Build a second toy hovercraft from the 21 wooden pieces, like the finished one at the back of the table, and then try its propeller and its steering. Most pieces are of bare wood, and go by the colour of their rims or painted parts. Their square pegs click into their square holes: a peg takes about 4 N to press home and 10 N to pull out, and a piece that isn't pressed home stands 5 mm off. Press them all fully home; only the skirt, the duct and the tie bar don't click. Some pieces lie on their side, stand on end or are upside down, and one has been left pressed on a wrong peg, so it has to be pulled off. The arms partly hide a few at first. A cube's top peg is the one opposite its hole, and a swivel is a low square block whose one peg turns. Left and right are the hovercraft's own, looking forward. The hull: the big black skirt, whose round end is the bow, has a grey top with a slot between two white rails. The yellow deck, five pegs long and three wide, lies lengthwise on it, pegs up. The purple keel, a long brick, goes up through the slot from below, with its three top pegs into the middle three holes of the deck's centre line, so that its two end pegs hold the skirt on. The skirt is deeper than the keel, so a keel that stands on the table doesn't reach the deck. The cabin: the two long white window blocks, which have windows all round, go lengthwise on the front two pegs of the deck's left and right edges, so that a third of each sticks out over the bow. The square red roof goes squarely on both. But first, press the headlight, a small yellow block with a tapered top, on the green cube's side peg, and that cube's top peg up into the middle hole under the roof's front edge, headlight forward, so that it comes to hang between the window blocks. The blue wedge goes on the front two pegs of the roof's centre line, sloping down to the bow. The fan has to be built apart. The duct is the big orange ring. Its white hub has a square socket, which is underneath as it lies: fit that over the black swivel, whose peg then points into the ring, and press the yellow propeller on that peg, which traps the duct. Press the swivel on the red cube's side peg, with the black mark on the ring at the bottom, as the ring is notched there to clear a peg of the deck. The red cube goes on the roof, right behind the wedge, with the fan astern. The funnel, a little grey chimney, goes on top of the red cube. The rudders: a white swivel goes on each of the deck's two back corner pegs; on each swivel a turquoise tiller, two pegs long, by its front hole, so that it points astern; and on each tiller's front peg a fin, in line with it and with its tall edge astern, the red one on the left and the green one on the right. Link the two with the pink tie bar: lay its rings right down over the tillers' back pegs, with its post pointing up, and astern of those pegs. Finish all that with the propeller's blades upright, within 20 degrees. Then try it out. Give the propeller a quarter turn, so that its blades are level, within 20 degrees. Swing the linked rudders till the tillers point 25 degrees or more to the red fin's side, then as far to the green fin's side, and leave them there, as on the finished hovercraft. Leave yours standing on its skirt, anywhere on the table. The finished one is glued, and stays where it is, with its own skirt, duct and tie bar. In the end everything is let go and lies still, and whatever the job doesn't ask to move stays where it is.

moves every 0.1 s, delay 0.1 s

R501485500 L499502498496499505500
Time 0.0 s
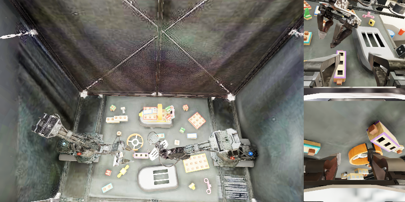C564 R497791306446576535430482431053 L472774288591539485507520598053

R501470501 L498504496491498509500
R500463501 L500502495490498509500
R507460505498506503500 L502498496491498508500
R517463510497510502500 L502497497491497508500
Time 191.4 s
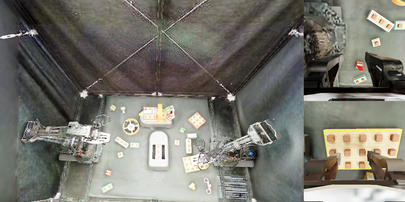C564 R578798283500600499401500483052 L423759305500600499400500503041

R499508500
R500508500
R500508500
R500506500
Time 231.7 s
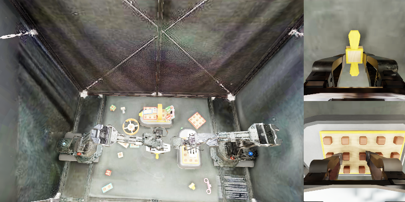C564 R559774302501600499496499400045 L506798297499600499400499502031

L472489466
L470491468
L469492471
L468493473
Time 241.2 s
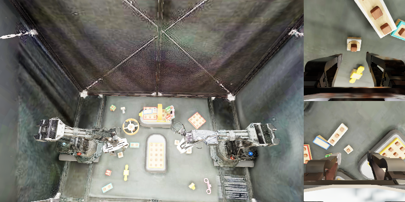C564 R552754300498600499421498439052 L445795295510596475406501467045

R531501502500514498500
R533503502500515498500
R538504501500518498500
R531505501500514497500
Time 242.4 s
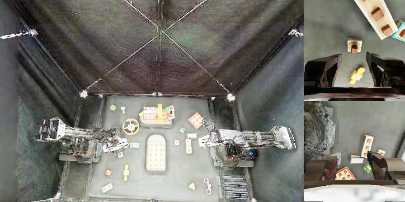C564 R582755300496600499401496487052 L445795295509596475406500467045

R515510501500508496500
R515511501500508496500
R513511501500507496500
R512510502501506496500
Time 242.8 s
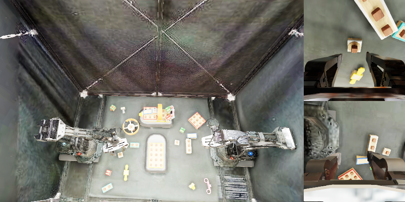C564 R586756300495600499400495495052 L445795295509596475406500466045

R512509502501506496500
R512509502500505495500
R511510502500505495500
R508509502500504496500
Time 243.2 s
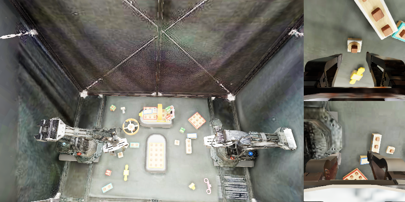C564 R589757300495600499400495501052 L445795295509596475406500466045

R506508501500503496500
R504507501500502496500
R503506501500501496500
R503506501500501496500
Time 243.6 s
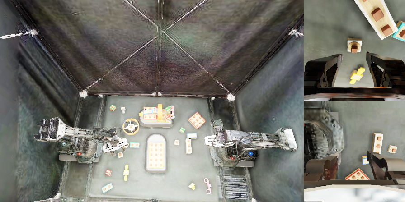C564 R590758300496600499400496502052 L445795295509596475406500466045

R503506501500501496500
R502505502500501496500
R501503501
hold
hold
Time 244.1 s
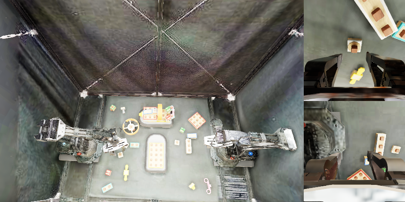C564 R591759300499600499400499503052 L445795295509596475406500466045

hold
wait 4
L500501499501500500479
L500504499501500500479
L500506498500500500487
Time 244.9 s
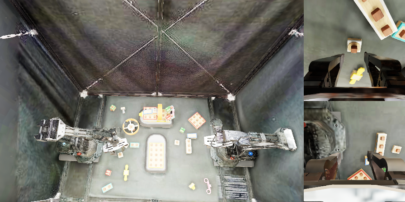C564 R591759301499600499400499503052 L445795296510596475406501466026

L499509497
L499509497
L499509497
L499508496
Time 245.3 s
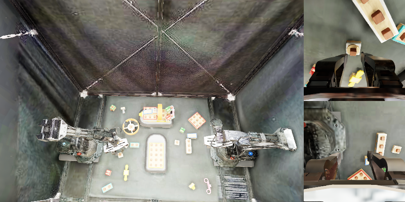C564 R591759301499600499400499503052 L446798296510596475406501465025

L499509496
L499506496
L498503497
L498501497
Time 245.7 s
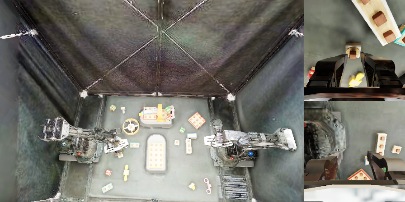C564 R591759301499600499400499503052 L446800296510596475406501465025

L498501497
L499501497
L498501497
L498501498
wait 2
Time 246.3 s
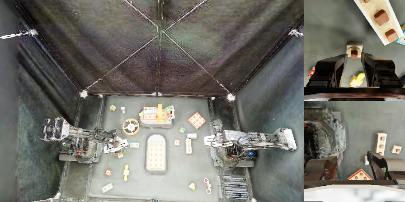C564 R591759301499600499400499503052 L445800295509596475406500466025

L500500500500500500475
L501500500500500499475
L501500500500500499488
L500500500500500500488
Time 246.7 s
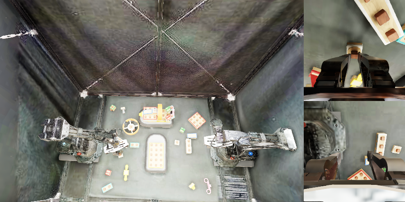C564 R591759301499600499400499503052 L445800295509596475406501466013

L501500500500500500488
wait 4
L503484500
L506467499
L520464497500502499490
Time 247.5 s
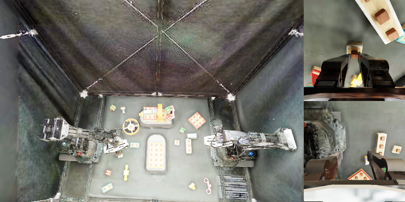C564 R591759301499600499400499503052 L445796295508596475406499466013

L532469495500505498490
L538476494500505498490
L540479492500505498490
L541480491500505499490
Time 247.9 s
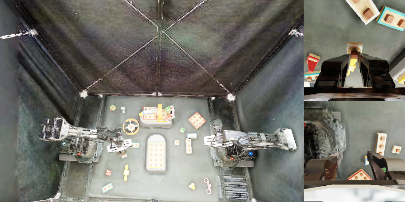C564 R591759301499600499400499503052 L456788293508596474404500473013

L540482490500505499490
L541482489500505498490
L541482489500505498490
L541481489500505498490
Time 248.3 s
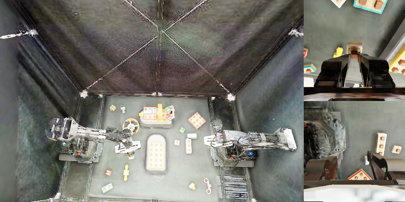C564 R591759301499600499400499503052 L469783289506596474402500480012

L541482487500505498490
L541482486500506498490
L540483485500506498490
L539483485500506498490
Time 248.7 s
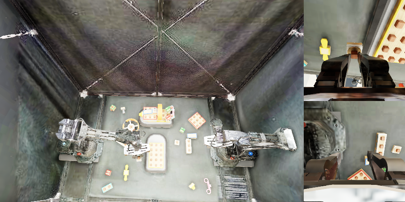C564 R591759301499600499400499503052 L482780285504596473401500487012

L537484486500505497490
L532485487500505497490
L527487489500504497490
L519489493500502498490
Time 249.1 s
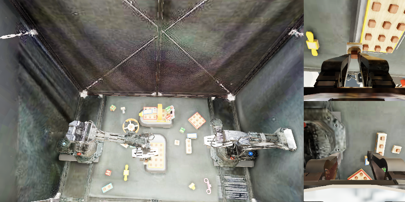C564 R591759301499600499400499503052 L492778280502596473400500493012

L514494495500502497490
L512497496500501497490
L512498496500501497490
L511498497500501497490
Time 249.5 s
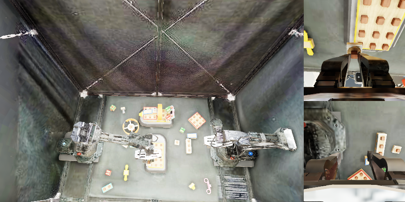C564 R591759301499600499400499503052 L495780279501596473400500495012

L510497498500501497490
L510497498500501497490
L510496498500501496490
L507494498500500497490
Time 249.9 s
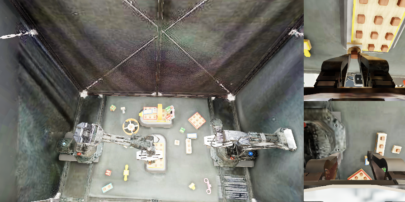C564 R591759301499600499400499503052 L496782278501596473400500496012

L506491498500500497490
L505490498499500497490
L505490499500500497490
L505490499500500497490
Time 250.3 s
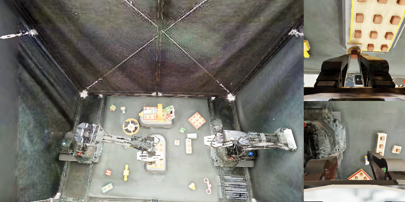C564 R591759301499600499400499503052 L496782277501596473400500497012

L505489499500500497490
L505490499500500497490
L506489501500499497490
L504491501
L503492501
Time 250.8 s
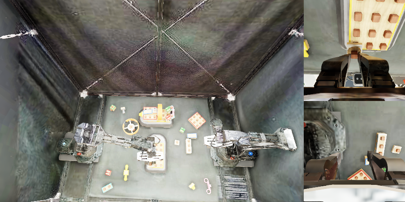C564 R591759301499600499400499503052 L497782277502596473400501497012

L501494500
L501495500
L501496500
L500497501
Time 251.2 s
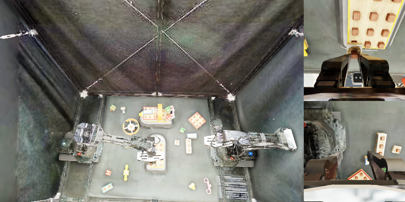C564 R591759301499600499400499503052 L498780277503596473400502497012

L500499501
hold
hold
hold
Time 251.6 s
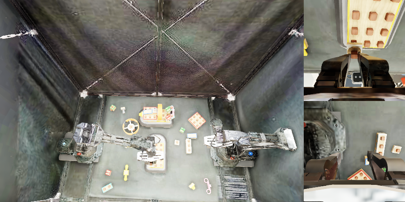C564 R591759301499600499400499503052 L498780277503596473400503497012

L499504500
L499507500500500501490
L499509501
L498510500500500502490
L497511500
L497512501500500504490
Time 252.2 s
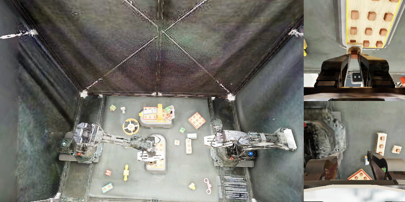C564 R591759301499600499400499503052 L498780277504596473400503496012

L497514501500500504490
L496514500501501504490
L498511501
L498510500
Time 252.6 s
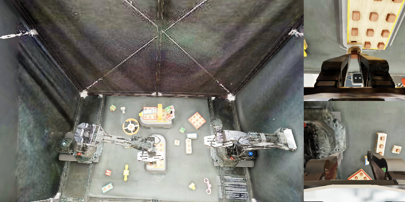C564 R591759301499600499400499503052 L498782277502596473400501496012

L498509501
L499508500
L499507501
L499508500
L499506501
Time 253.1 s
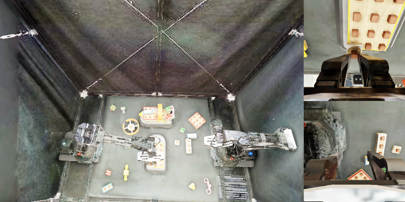C564 R591759301499600499400499503052 L498783277501596474400500496012

L500503500
L499503500
L499502500
hold
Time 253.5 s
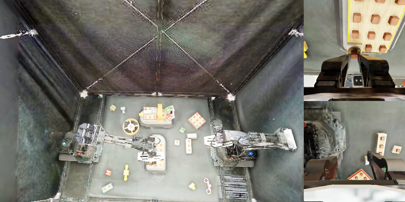C564 R591759301499600499400499503052 L498784277501596474400500496012

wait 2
L499502500
L500503500
L500506500
L499509500
L498511501500500501490
L497512502501500502490
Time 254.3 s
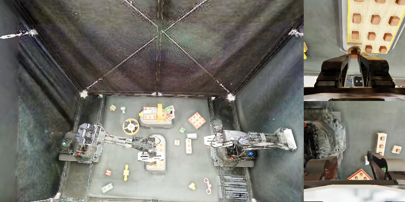C564 R591759301499600499400499503052 L498785277501596474400500497012

L495514502501500503490
L494514502502500504490
L495514503501500503490
L496512502501500503490
L497509502501500502490
L498505500500500501490
L499503500500499501490
L500500499500499500490
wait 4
L500500500500499500515
L500499500500499500515
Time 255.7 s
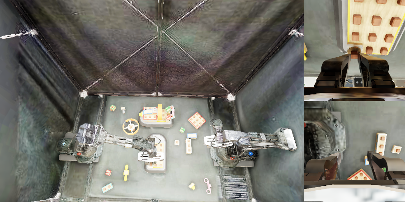C564 R591759301499600499400499503052 L497786277500596474400500497013

L500500500500499500513
hold
hold
hold
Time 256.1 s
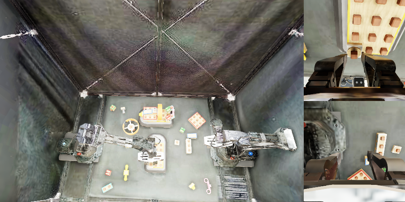C564 R591759301499600499400499503052 L498786277501597474400500497026

hold
R486504501498500500471 L499486502
R471507502495501500471 L498472504
R466507502494501500482 L500465504
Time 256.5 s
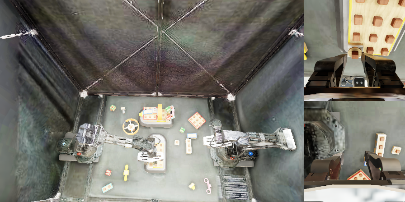C564 R587761300500600497400501503027 L496784277498597474400497497026

R463509506494502501500 L494462508501501497500
R461511508494502501500 L485464513502501497500
R459513509494503501500 L478465516502501497500
R471508507496503502500 L483476513
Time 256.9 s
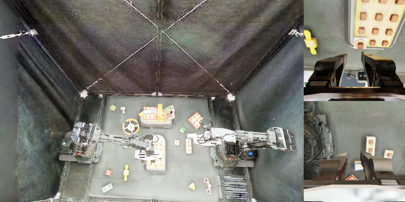C564 R575766302502599490400503505024 L492773280499597476400499498026

R472509509496503503500 L480480513502501499500
R469513511495503503500 L475481515503501499500
R465517514495504503500 L470477517503501498500
R474510511497503503500 L479483514
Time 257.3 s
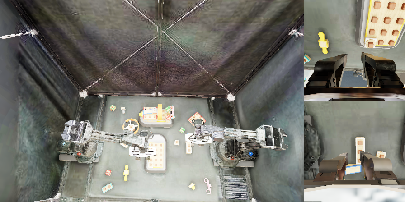C564 R565771305501599484400503508024 L483767284500598478400500499026

R475512513497503503500 L478485513502501499500
R473516515496504503500 L473485514503502499500
R469520519496505503500 L467483516503502499500
R478513515497504503500 L477488513
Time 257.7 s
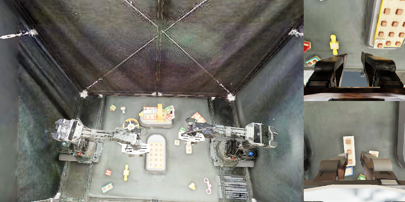C564 R557778308500598480401503512024 L474762287501598481400501500026

R479514515498504504500 L476491513502501500500
R477518517497504504500 L472492514503501500500
R474523522497505504500 L466489516504501500500
R481515517498505503500 L476492512503501500500
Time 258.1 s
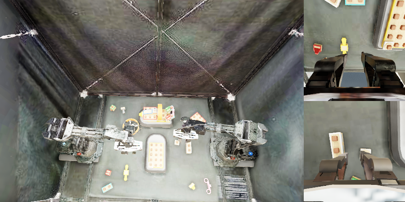C564 R550786313498597476401502516024 L465758291501599484400501501026

R486516511499504503500 L474495513503501501500
R488519507500502503500 L469496515503501500500
R489524507500502503500 L463495516504501500500
R493514505500501503500 L461497517504501500500
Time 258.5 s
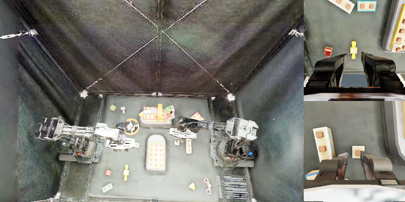C564 R546795316496597475402501519024 L454756295502599488400502502026

R497504504 L461500516505502501500
R499499502 L462502516505501501500
R500498501 L462504516505501502500
R500497502 L464505515504501502500
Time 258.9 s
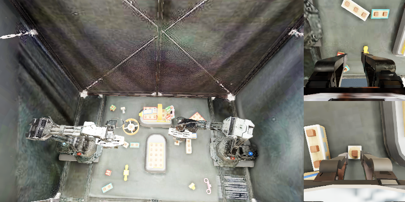C564 R545796316495597474402500520024 L440755299503600493400503503026

R501497501 L467506514504500502500
R501497501 L474506511503501502500
R499497500 L480507509503501502500
R499498500 L484507508502500502500
